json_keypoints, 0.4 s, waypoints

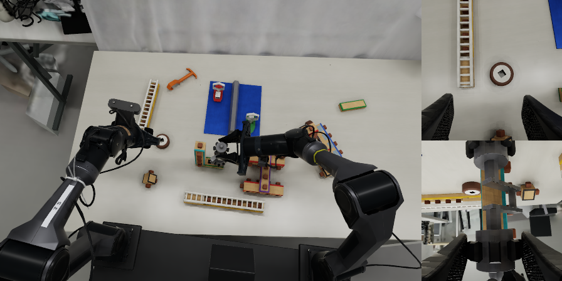R 286 20 140, 2 87 -50, -100 3 2, 48. L 289 266 190, 50 -5 -87, -11 -99 -1, 62. Camera -38 35 950, 39 3 -92, 11 -99 2
{"right": {"points": [283.9, -83.9, 200.2, 319.8, 19.1, 139.8, 252.0, 21.1, 140.9]}, "left": {"points": [228.8, 271.7, 293.6, 284.3, 224.9, 189.5, 293.0, 306.8, 190.0]}}

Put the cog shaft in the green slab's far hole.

{"right": {"points": [283.4, -84.4, 192.7, 297.8, 19.0, 132.3, 273.2, 19.8, 132.7]}, "left": {"points": [228.9, 271.5, 293.5, 284.4, 224.5, 189.4, 293.1, 307.0, 189.9]}}
